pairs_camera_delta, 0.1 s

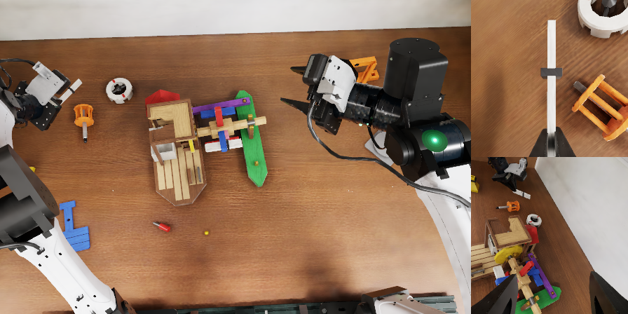R 92 -112 624, -79 -30 54, 34 -94 -2, 47. L -433 -132 947, 19 -24 95, 77 64 0, 4. Camera 914, 0 -37 -93

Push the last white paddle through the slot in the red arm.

R: position x=+0 y=+2 z=+7 rotation rx=-0.4 ry=+0.6 rz=+0.2 grip=+1 | L: position x=+25 y=-34 z=-37 rotation rx=+8.2 ry=-3.1 rz=+7.9 grip=-4
